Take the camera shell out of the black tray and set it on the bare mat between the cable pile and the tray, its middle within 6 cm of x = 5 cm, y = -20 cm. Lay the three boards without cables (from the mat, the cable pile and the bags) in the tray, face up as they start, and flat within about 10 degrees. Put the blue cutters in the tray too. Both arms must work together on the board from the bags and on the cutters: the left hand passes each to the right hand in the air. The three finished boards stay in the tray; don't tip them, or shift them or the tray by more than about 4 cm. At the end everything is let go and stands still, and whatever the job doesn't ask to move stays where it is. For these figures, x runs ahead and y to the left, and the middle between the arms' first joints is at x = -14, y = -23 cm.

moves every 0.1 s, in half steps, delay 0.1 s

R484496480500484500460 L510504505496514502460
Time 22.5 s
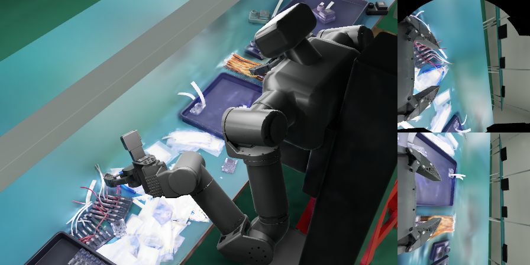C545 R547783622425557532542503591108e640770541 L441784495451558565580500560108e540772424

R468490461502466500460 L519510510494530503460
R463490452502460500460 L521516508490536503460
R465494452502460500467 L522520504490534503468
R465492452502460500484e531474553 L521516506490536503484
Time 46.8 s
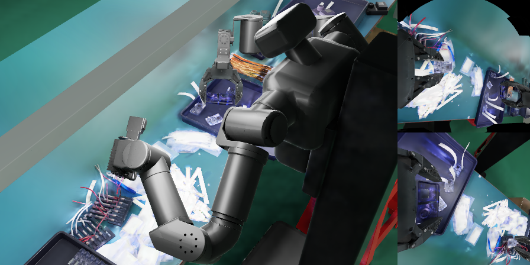C545 R516798574497591458400501509104e606743606 L459793499514584552597499475040e501745402

R464498436 L519498550500516500490
R470500435e460500496 L519498550500516502490
R477500433e464496498 L521498550500516502490
R486502434 L521498550500514500490
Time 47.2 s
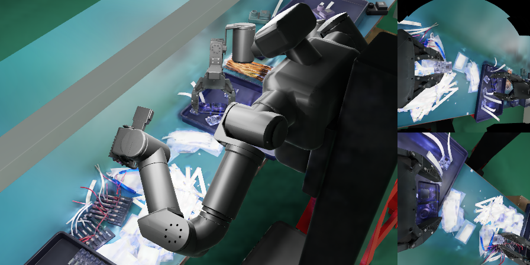C545 R510799561497591458400501509104e598746604 L463793509520584551593499464040e493745407

R491506429 L521496550502514500490
R503508428 L521498550502514502490
R511510429 L523498551500514502490
R521512432 L525498551500512500490
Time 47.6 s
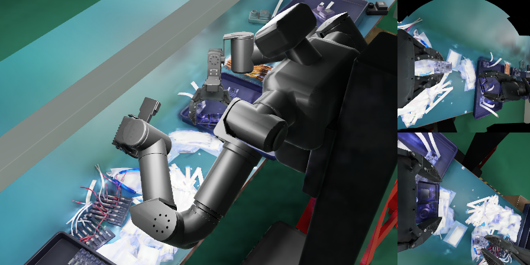C545 R509801548497591459400500509104e593748601 L468793519525584549590499456040e487746414

R527512432e493508493 L523498553502510500490
R531514433e493506493 L523498551502510500490
R532512437502498500490 L525498549500510500490
R532514437 L525498551500510500490
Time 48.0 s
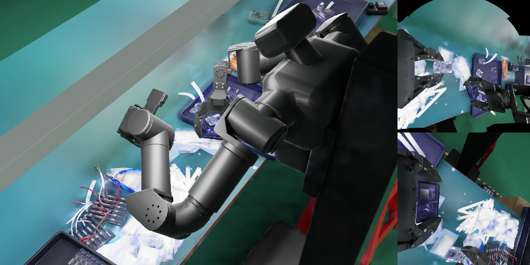C545 R514804535497591459400500509104e592751599 L473793528528583547586499449040e483749423

R535514433 L525498551502512500490
R534522437500498500490 L523500551502510500490
R532528441 L523500549500510500490
R531534449502498498490 L524500545500510500490
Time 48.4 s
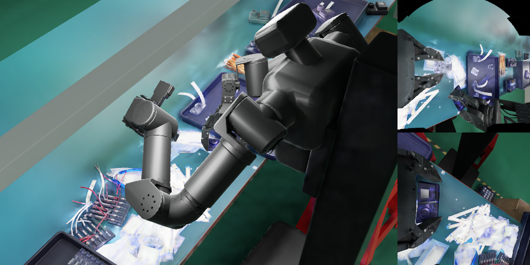C545 R520808523496592460400499509104e591754596 L478793538532583545582499443040e480752432

R526532460 L518498540500508502490
R521528470 L515498532500506502490
R512516483 L508498519
R509514487 L505500515500504500490
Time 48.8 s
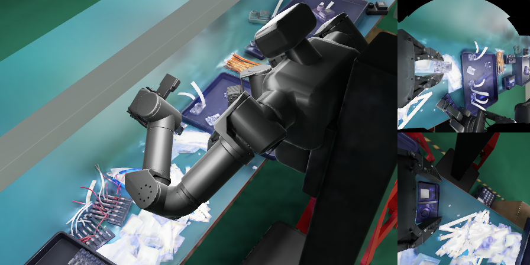C545 R524813516497592461400500508104e590758592 L481793545534583544580499439040e479753439

R507516491 L505500515
R509518489502500498490 L507498515
R507514493 L507498513502502500490
R505510492 L505500511
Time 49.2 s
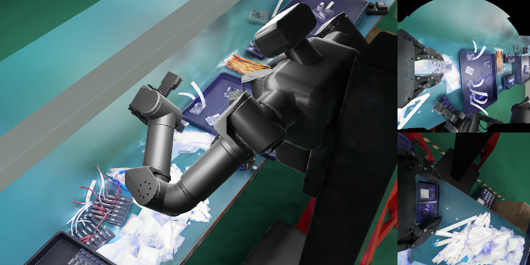C545 R526817514497592462400501508104e591759591 L483793547535583543579499438040e478753442

R502510496 L505500511500502500490
R505510492 L505500511
R505510492 L503498510500504502490
R505508494 L501500508
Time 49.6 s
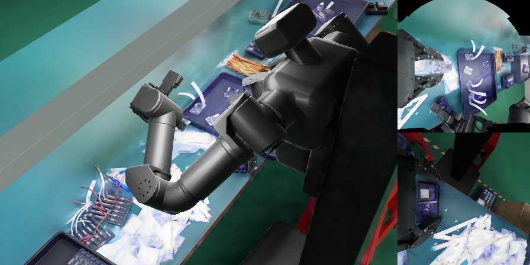C545 R527819513498593462400501508104e591760590 L484793549536583543578499437040e478754444

R502504498 L500498504
L500500502
hold
hold
R500500500500502500514
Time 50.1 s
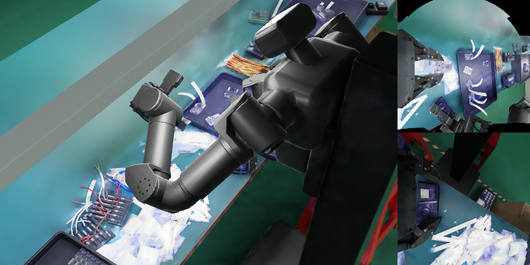C545 R527819513497593462400500508104e591760590 L484793550536583542577499436040e478753445

R500498500500502500505
R501472508
R500446516
R493432527
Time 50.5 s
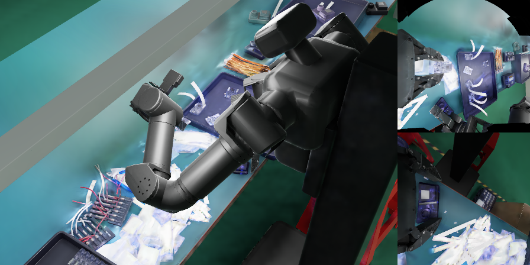C545 R528817513498592462400502508107e591759590 L484793550536583542577499436040e478753445

R489434533500506504500
R482442542498514504500
R479450548496518504500
R472462556494522503500
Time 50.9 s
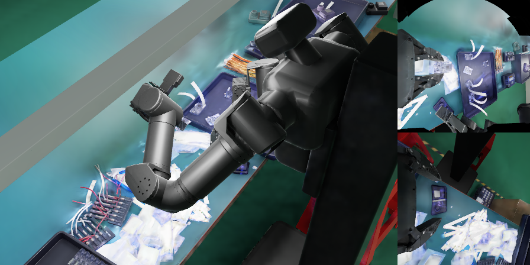C545 R526805520495592461401500514108e591756595 L484793550536583542577500436040e478753445

R470470559492526503500
R468474563491528505500
R468474561491528505500
R470474559492528503500
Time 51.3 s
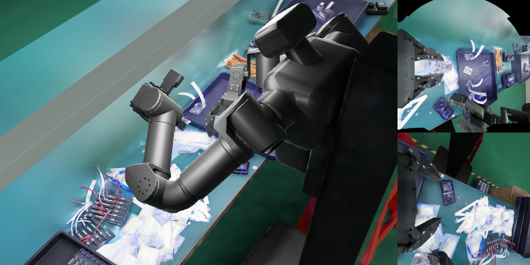C545 R520799531485589458405499531108e598755596 L484793550536583542577500436040e478753445

R470474561492528503500
R468476563492528503500
R466478563492528503500
R460480558492526503500
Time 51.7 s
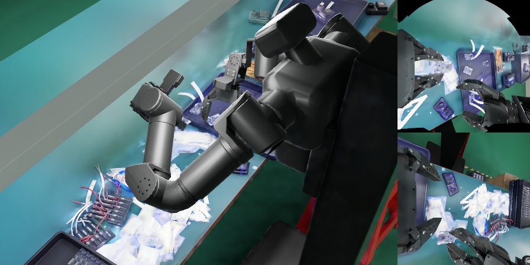C545 R514794543475586456412499548108e603756596 L484793550536583542577500436040e478753445

R454484554492524503500
R443490543494520503500
R438494536494518501500
R440498522496512502500
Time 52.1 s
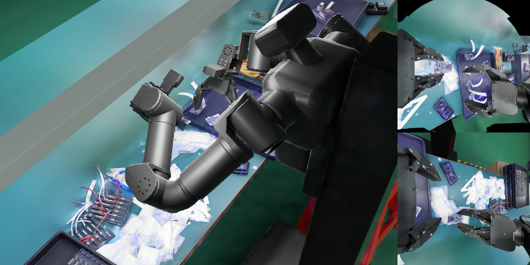C545 R505792552467584456420500560108e601757594 L484793550536583542577500436040e478753445

R444500513498506502500
R455502506
R474502503
R478502502e483506488
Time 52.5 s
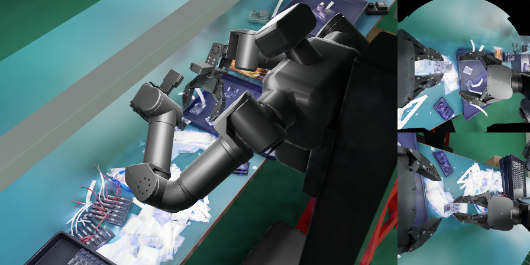C545 R495793555465583456423501563108e594758592 L484793550536583542577500436040e478753445

R478502498
R478502496
R482502500
R484500502
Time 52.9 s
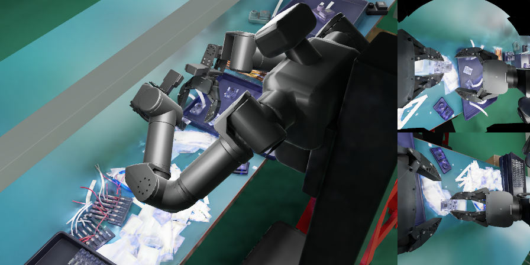C545 R491794554465583456423501563108e591759591 L484793550536583542577500436040e478753445

R484500500
R484500500
R484500500
R490500501
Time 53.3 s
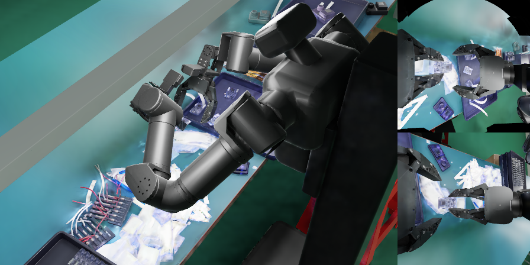C545 R489794554465583456423501563108e589759590 L484793550536583542577500436040e478753445

R494498499
hold
hold
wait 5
R500500502500502500460
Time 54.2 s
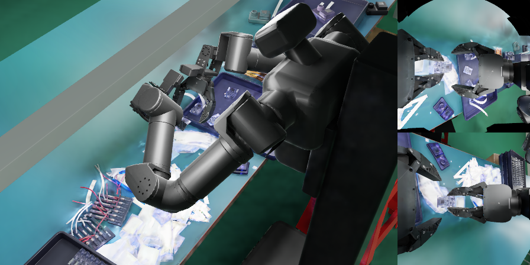C545 R488794554465583456423501563108e588759590 L484793550536583542577500436040e478753445

R500500502500502500460
R500500500500500500460
R500500498500500500460
R500500498500500500460
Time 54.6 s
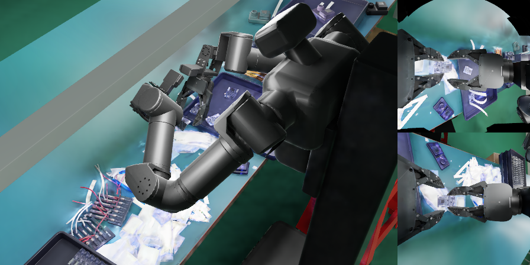C545 R487794555465583456423501564067e588759590 L484793550536583542577500436040e478753445

R500500500500500500465
R502500500500500500477
R502500498500500500488
R502500498500500500488
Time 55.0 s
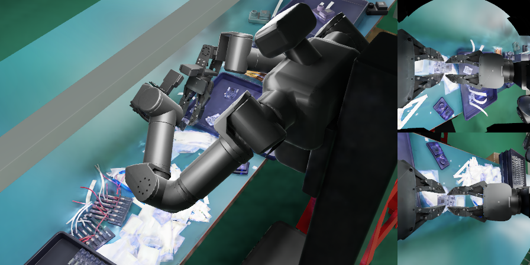C545 R487794555464583457423501564040e588759590 L484793550536583542577500436040e478753445

R500500498500500500488
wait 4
L500498500500500500515
L500498500500500500515
R525500515 L484496482500500500513
R547500533 L469496465500500500505
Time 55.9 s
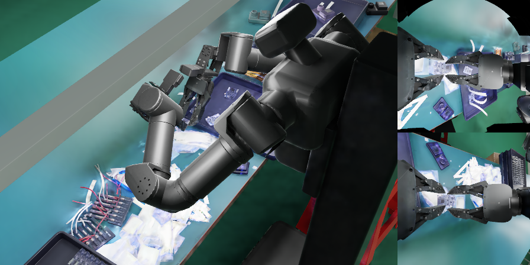C545 R488794554465583457423500564040e589759590 L484793550536583543577500436050e478753444

R560502546500504500490 L454498453500502500500
R560502544 L454500453498504500500
R560502544500504500490 L452506455496508504500
R558504548 L452508457495514506500
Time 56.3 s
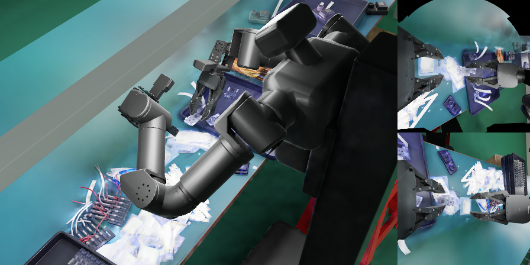C545 R499794561464583457424501565040e601759593 L476792542537583541575500434053e477750437

R555504552502504500490 L450510459495518506500
R553506556 L445510462495522506500
R548506559 L447512463495524506500
R544508563502504498490 L447512463495524508500
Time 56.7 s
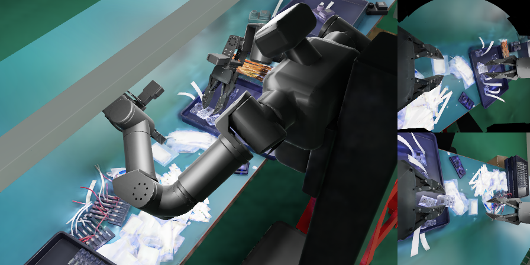C545 R510794571463583457424500565040e614757594 L466794535539586534564501423053e475746435

R542508566 L447512463495522508500
R542508566502502496490 L447512463495522508500
R542512566 L447512463495524508500e479468508
R540516566 L447512463495524508500e477466512
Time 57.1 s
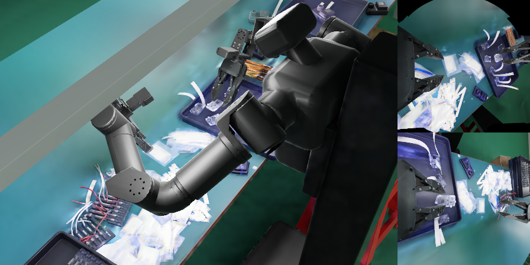C545 R518796582464583458425500566040e624753596 L457796528540588525549502413053e472743436

R538526564504502496490 L444512460493524507500
R536534562504502496490 L448512461493524507500
R529540549504502496490 L453512469495520506500
R522542538504504496490 L462512474497516506500
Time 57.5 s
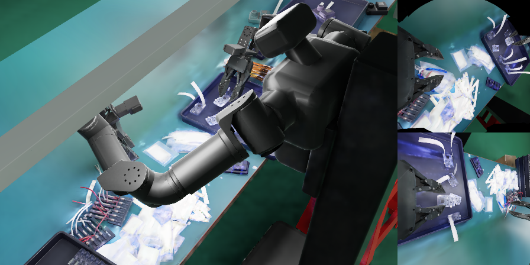C545 R525801593465585460425500566040e630750596 L447799520538591515533501406053e468738439

R515536528 L470512479498514504500e484476517
R510522517 L483508488498508502500e485472509
R509520515502500496490 L485510488
R505520513 L491514491498504502500
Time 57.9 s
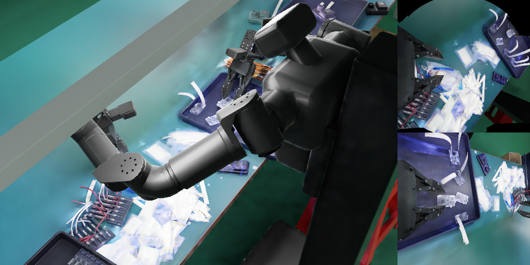C545 R527807597466586461425501566040e632750595 L442801518537592511525501403053e466735442

R505520513 L493518491
R503516510 L496514496
R503514508502502498490 L496512496498502500500e494486503
R503514506 L496510496e492482503
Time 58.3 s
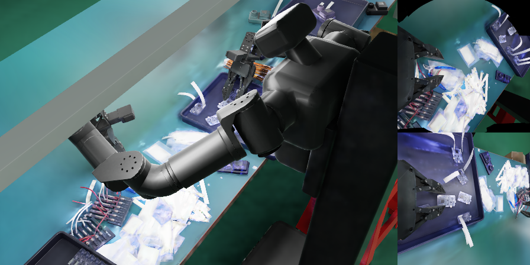C545 R528810598467586462425501566040e632750595 L441803517537592510524501403053e466735443

R501514508 L493508491
R501514508 L493510491500502502500
R501510506502500500490 L495508493
R501506506 L499504494
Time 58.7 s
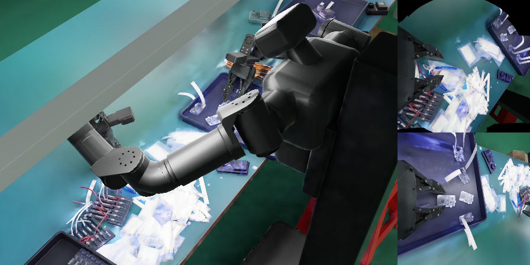C545 R528813599468587462425501566040e632750595 L440805516537593509522501402053e465733444

R502502504 L500502496
R502502504
R502502504
R501502506
R502502504
R502502504
R502502504
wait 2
R500500502502500500514 L500512500498500500481
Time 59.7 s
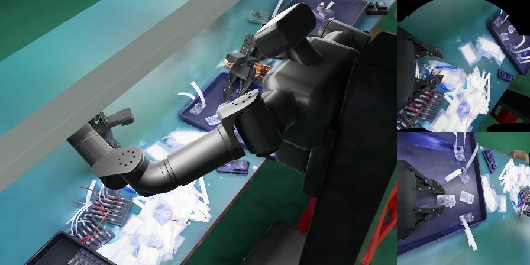C545 R528813599468587462425500566040e632750595 L440805516536593509522501402053e465733444

R500500502502500500514 L502524500498500500481
R498476498500500500512 L504528502500500500485
R496456498498500500505 L504522502500500500494
R492450499 L504518502
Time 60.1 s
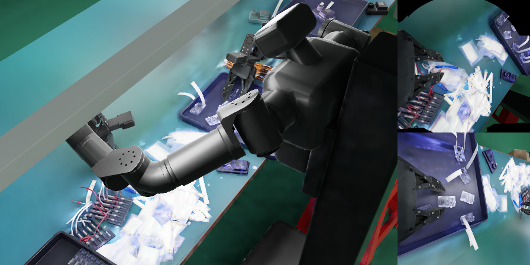C545 R529811600468587463425501567052e632750595 L440809515536593508522500402036e465734445

R492468501 L504510502
R494474497 L502510502e496492504
R496472498 L502508502e495490506
R494470499 L498506498
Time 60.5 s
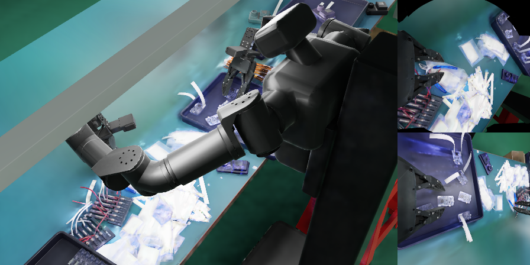C545 R529806600468587463426501567053e632748597 L441812516537593508522500402035e465734446

R494476499 L496504500
R494480497 L498504502500498500500
R496480498 L500504504
R496480498 L502504504
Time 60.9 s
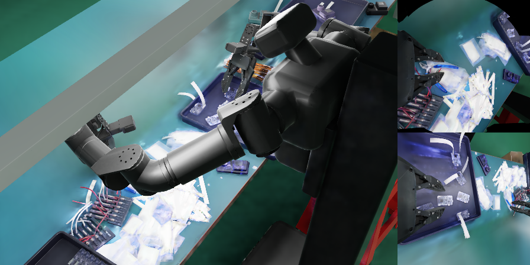C545 R528802600468587463426501567053e631747597 L440813515536593508523500403035e465734446

R496482498 L502506502
R494484497 L502506502
R496488498 L502504502
R496492498
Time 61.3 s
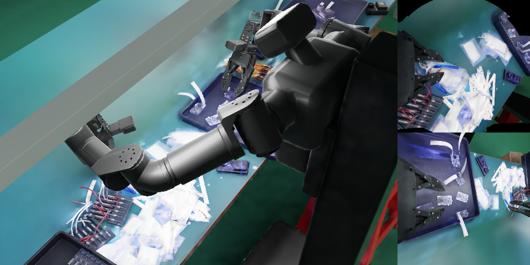C545 R528800600468587463426501567053e631747598 L440814515536593508523500403035e465734446

R498494498
R498496498
R498496498
R498496498
R498496498
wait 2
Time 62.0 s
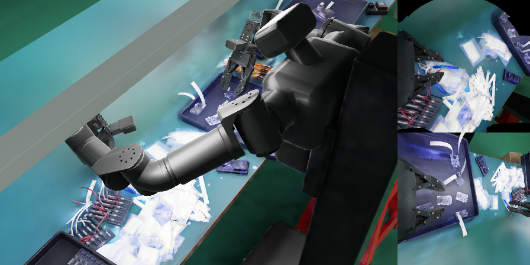C545 R528799600468587463425501567053e631747598 L440814515536593508523500403035e465734446

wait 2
L500500500500500500466
L500500500500500500466
L500500500500500500476
L500500500500500500491
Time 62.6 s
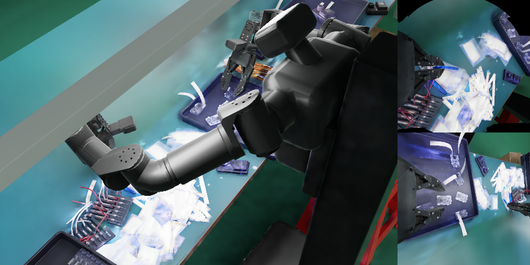C545 R528799599468587463425501566053e631747598 L440814515536593508523500403010e465734446

L500500500500500500491
L500500500500500500491
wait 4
R482492482 L511478509
R466484462 L524456519
R453480449 L532446525500498500491
R453480451 L529444527502496500491
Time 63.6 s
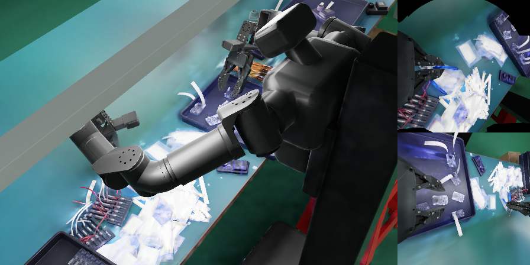C545 R524797595468587463426501567053e627748598 L444809518537593508523499403010e465733444

R451482451 L535450532502490498491
R451482451500500504500 L537454534504486496491
R451484449 L543462536504482496491
R451486451500502504500 L543470536504478496491
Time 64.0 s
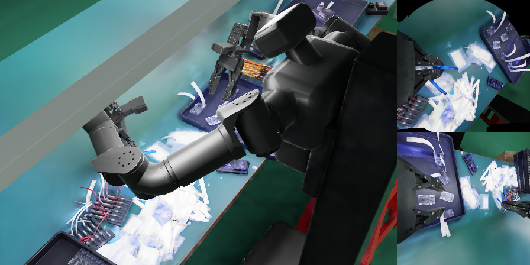C545 R515794586467587463426500567053e618751599 L451800524538592512532500405010e465731440

R451486451500502504500 L548478539505474494491
R451486451499502506500 L548484541505472492491
R448488453497502506500 L550486541507472493491
R449490451497502506500 L550486541507470493491
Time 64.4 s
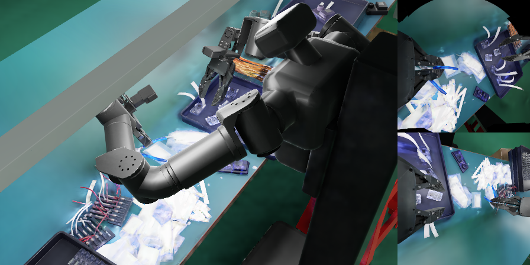C545 R505791577464586463427499569053e608755597 L460797533538590523550501413010e466732438

R448492453497502506500 L550486539505470492491
R451494451497502506500 L550488541505470492491
R471498471 L532490525505484494491
R475500473 L530490521502486496491
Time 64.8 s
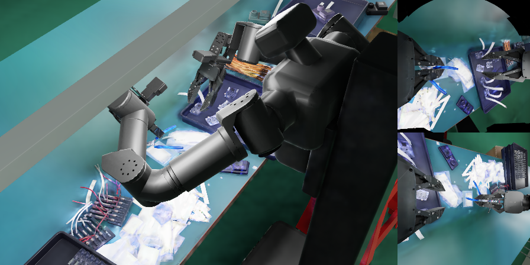C545 R496789568460583462429497570053e599757594 L469795541537587534567501425010e467734437

R471502473500502502500 L525490527502480496491
R469502467 L535488530505484494491
R484504480 L521494516504492496491
R487504487 L515494512502492498491
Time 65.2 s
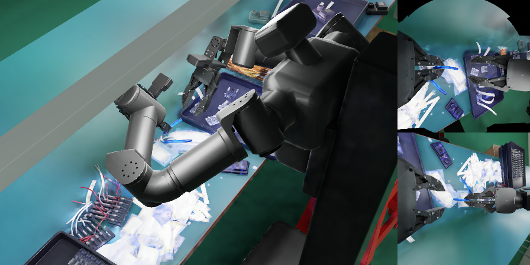C545 R491790563459583462429497570053e593759592 L474794545535585540575500434010e468737439

R485506486 L515494514502490498491
R485504484 L519492516502492498491
R489504487 L515494512502492498491
R489504489 L511494509502494498491
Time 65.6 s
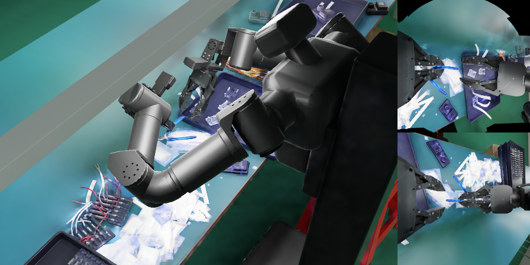C545 R489790560459583462429497570053e591759591 L477793548533584543579500439010e468739440

R491504489 L511494509502494498491
R491504491 L511494509502494498491
R491504491 L511494509500494498491
R493504493 L507496507
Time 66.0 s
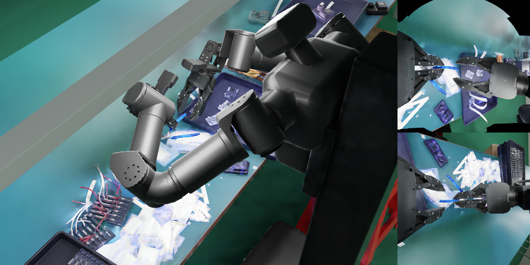C545 R487791558459583462429497570053e589759590 L479793549532584545582500442010e469740441

R496502496e497508488 L504494504
Re499508490 L500496502
R500504496 L500496502
L500496502
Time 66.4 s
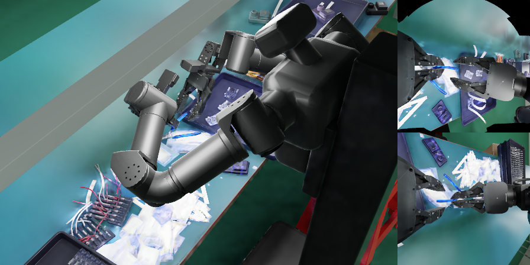C545 R486791558458583463429496570053e588760588 L480793550532584545582499443010e469741442

L500496500
L500496500
hold
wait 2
R498500500500502500460
